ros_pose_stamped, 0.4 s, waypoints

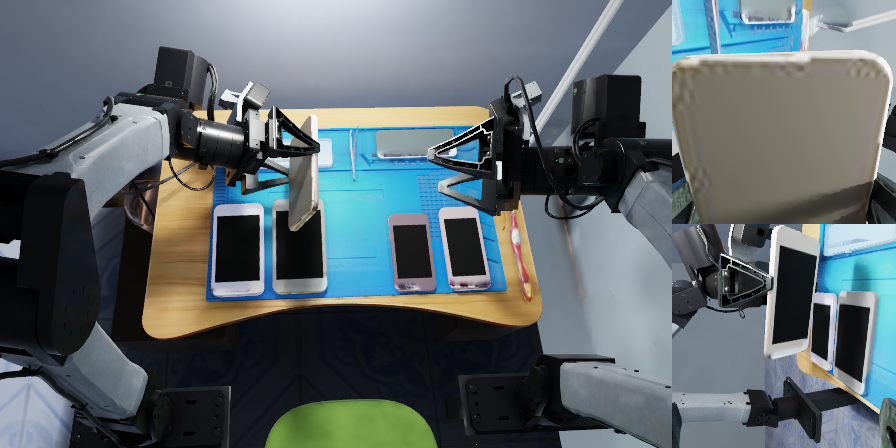R 268 -124 196, 20 93 -32, 4 -34 -94, 98. L 330 60 120, 1 -89 -45, 4 -45 89, 82. Camera -10 40 723, 37 -5 -93, -4 -100 3
right_pose: {position: {x: 0.2685, y: -0.1244, z: 0.1961}, orientation: {x: -0.812, y: 0.040, z: -0.093, w: 0.574}}
right_gripper: {position: 0.0977}
left_pose: {position: {x: 0.3303, y: 0.0605, z: 0.1197}, orientation: {x: 0.850, y: 0.020, z: -0.008, w: 0.526}}
left_gripper: {position: 0.0817}

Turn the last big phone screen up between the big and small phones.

right_pose: {position: {x: 0.2713, y: -0.0965, z: 0.1840}, orientation: {x: -0.749, y: 0.047, z: -0.055, w: 0.659}}
right_gripper: {position: 0.0980}
left_pose: {position: {x: 0.3108, y: 0.0135, z: 0.1599}, orientation: {x: 0.764, y: 0.005, z: -0.012, w: 0.645}}
left_gripper: {position: 0.0404}
